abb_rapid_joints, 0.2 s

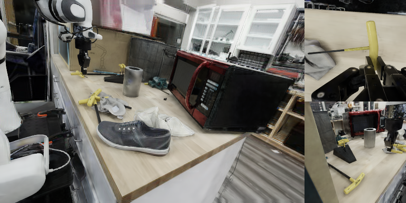R joints 20 -18 10 -156 -2 136 27, 336 174 93, 1 -9 -100, -5 99 -9, 12. Camera 129 -654 313, 61 70 -38, 79 -59 19
MoveAbsJ [19.6,-17.7,10.3,-156.1,-2.4,136.0,27.3], vmax, fine, tool0;
g_MoveTo 12.5;

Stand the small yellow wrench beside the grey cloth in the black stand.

MoveAbsJ [22.0,-12.2,12.4,-148.8,-12.8,128.4,9.3], vmax, fine, tool0;
g_MoveTo 0.2;
